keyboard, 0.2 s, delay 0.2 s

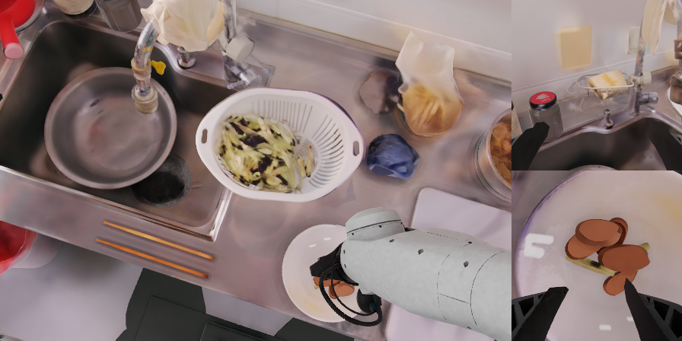R 166 864 65, 1 100 0, -98 1 -19, 50. L -440 656 344, 72 26 64, 66 1 -75, 82. Camera 937, 0 96 28, 100 0 0

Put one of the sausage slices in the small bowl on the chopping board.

R> d1 f1 s4
